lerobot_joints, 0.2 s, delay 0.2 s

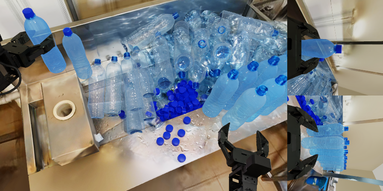R joints -27 -54 67 -100 -50 -23 -43, 563 -224 135, 99 7 -10, 7 -100 -1, 95. L joints 8 46 32 -106 50 32 -3, 563 556 285, 98 8 -19, 9 -100 3, 73. Camera 172 2 797, 47 19 -86, 38 -93 0
{"right_j1.pos": -26.8, "right_j2.pos": -53.9, "right_j3.pos": 67.1, "right_j4.pos": -100.5, "right_j5.pos": -50.2, "right_j6.pos": -22.8, "right_j7.pos": -42.7, "right_grip.pos": 100, "left_j1.pos": 7.7, "left_j2.pos": 45.7, "left_j3.pos": 31.5, "left_j4.pos": -106.3, "left_j5.pos": 50.2, "left_j6.pos": 32.2, "left_j7.pos": -3.3, "left_grip.pos": 77}

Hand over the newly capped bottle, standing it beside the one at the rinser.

{"right_j1.pos": -26.8, "right_j2.pos": -53.9, "right_j3.pos": 67.1, "right_j4.pos": -100.5, "right_j5.pos": -50.2, "right_j6.pos": -22.8, "right_j7.pos": -42.7, "right_grip.pos": 100, "left_j1.pos": 7.3, "left_j2.pos": 44.1, "left_j3.pos": 29.2, "left_j4.pos": -103.8, "left_j5.pos": 47.4, "left_j6.pos": 27.5, "left_j7.pos": -4.8, "left_grip.pos": 34}
